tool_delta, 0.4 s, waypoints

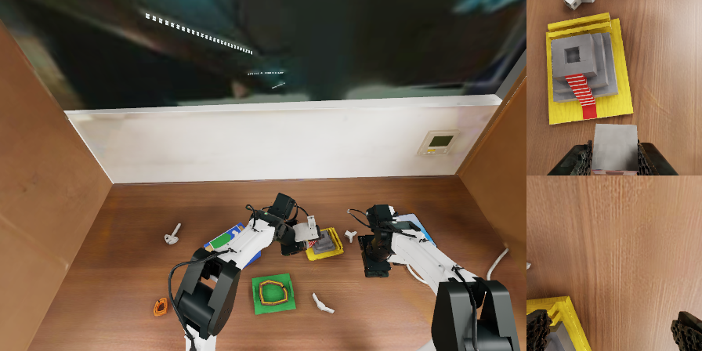R 311 795 367, 0 99 17, -1 17 -99, 74. L 109 765 415, 59 80 14, 6 12 -99, 23. Camera 882, -2 72 69, 100 3 0

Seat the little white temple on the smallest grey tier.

R500500500500500500500 L563468532498535485489
